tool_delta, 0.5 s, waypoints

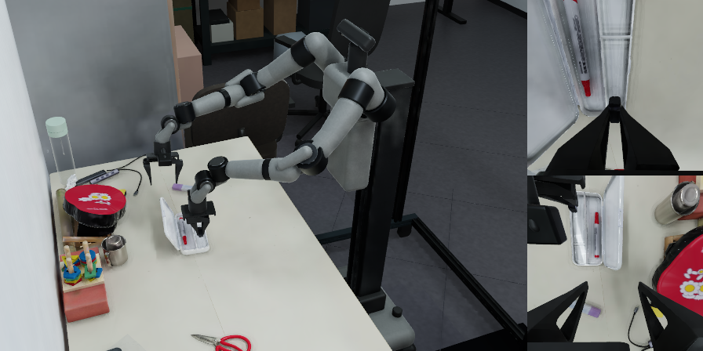R -331 1107 1588, 0 94 -35, -97 -8 -23, 79. L -203 1201 1440, 1 100 -1, 97 -1 23, 14. Camera 1254, 0 56 83, 100 0 0

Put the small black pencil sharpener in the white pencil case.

R500500500500500500501 L505501536501501500495
